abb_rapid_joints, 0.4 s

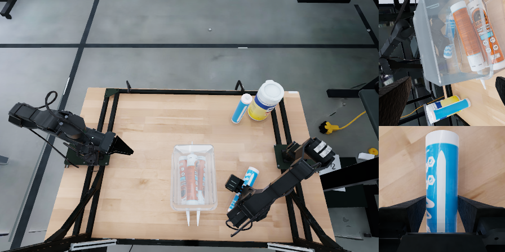R joints 41 114 75 -71 12 -16, -150 -231 42, 37 -11 -92, -50 -86 -9, 46. L joints -18 32 44 -38 -4 94, -64 228 281, -25 -87 -42, 19 38 -91, 79. Camera -243 14 920, 40 1 -92, 2 -100 0
T_ROB_R: MoveAbsJ [41.1,113.9,75.0,-71.0,12.4,-15.9], vmax, fine, tool0;
T_ROB_R: g_MoveTo 46.4;
T_ROB_L: MoveAbsJ [-18.3,31.9,44.5,-37.6,-3.9,93.8], vmax, fine, tool0;
T_ROB_L: g_MoveTo 79.4;

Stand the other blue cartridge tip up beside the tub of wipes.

T_ROB_R: MoveAbsJ [39.4,107.4,66.9,-73.9,22.1,14.9], vmax, fine, tool0;
T_ROB_R: g_MoveTo 25.4;
